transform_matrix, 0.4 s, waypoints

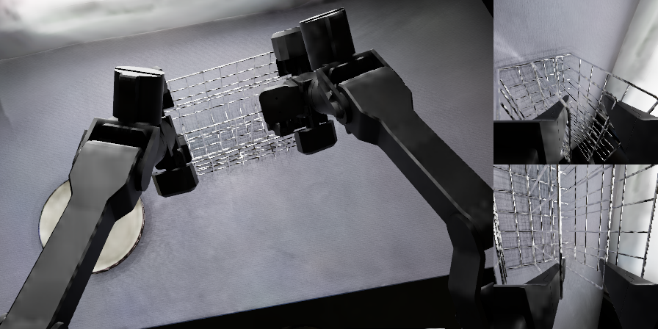R 492 -156 134, 57 20 -80, 80 6 59, 37. L 478 38 130, 57 -25 -78, 82 8 57, 39. Camera 150 -4 757, 34 -8 -94, -24 -97 0
right matrix: -0.169 0.802 0.573 0.492 0.978 0.065 0.198 -0.156 0.122 0.594 -0.795 0.134; gripper: 0.037
left matrix: 0.085 0.816 0.572 0.478 0.965 0.076 -0.252 0.038 -0.249 0.573 -0.781 0.130; gripper: 0.039

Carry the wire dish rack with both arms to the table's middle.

right matrix: -0.118 0.805 0.581 0.557 0.985 0.019 0.173 -0.124 0.129 0.593 -0.795 0.135; gripper: 0.000
left matrix: 0.133 0.819 0.558 0.553 0.959 0.034 -0.280 0.070 -0.248 0.573 -0.781 0.129; gripper: 0.000
